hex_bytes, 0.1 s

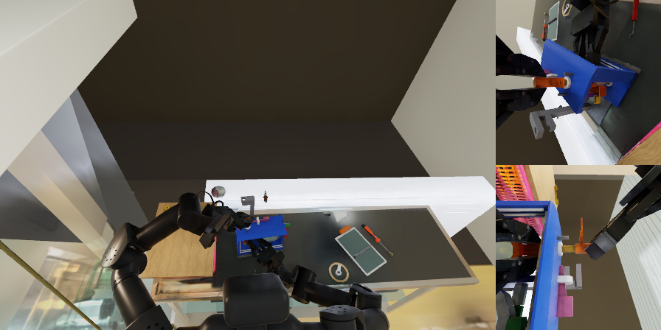R 20 1050 554, -61 -12 79, 79 1 61, 20. L 20 943 558, 56 71 44, -61 0 79, 18. Camera 1179, 1 73 68, 100 -2 0

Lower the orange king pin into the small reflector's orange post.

800800800800800800FFF810800811800800800FFF
